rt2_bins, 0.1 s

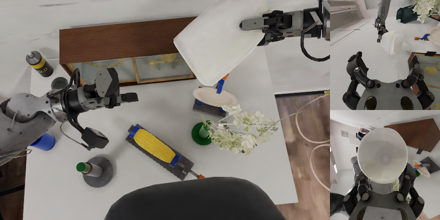R 513 -199 443, 24 87 -43, 27 -49 -83, 88. L 417 68 391, 8 -98 19, 4 -19 -98, 120. Camera 188 12 975, 28 -3 -96, -9 -100 0

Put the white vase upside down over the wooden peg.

0 126 139 126 136 136 132 154 128 128 128 128 128 128 1
